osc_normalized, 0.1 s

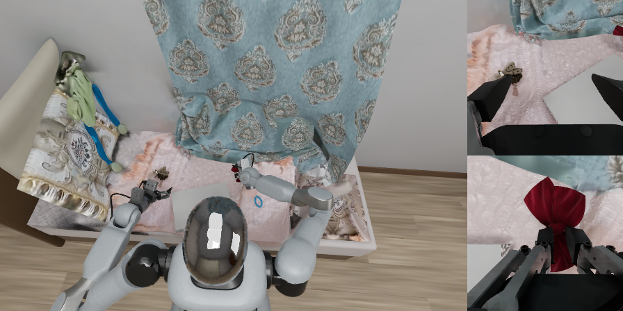R 602 -55 72, 50 15 -85, 28 -96 0, 18. L 419 333 236, 78 -22 -59, -28 -96 0, 98. Camera -117 -31 1390, 54 1 -84, 6 -100 3

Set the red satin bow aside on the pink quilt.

[-0.025, -0.081, 0.004, 0.002, 0.002, -0.003, 1.00, 0.000, 0.000, 0.000, 0.000, 0.000, 0.000, -1.00]
